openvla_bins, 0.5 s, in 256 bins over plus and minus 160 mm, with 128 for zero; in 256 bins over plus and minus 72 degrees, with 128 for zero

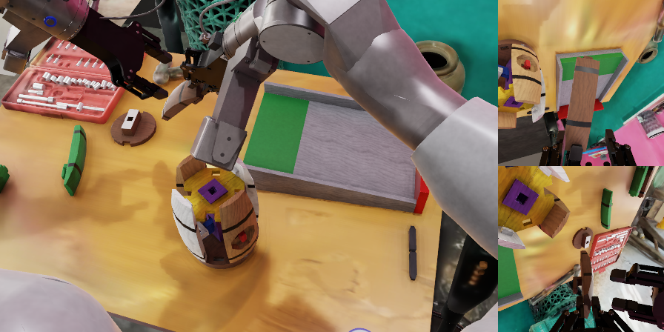R -68 -112 689, -44 13 89, -85 -36 -37, 10. L -124 -128 697, 61 32 72, 5 -93 38, 51. Camera 725, -8 -62 -78

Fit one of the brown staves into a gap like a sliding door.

128 128 128 128 128 128 0 115 129 128 100 153 67 186
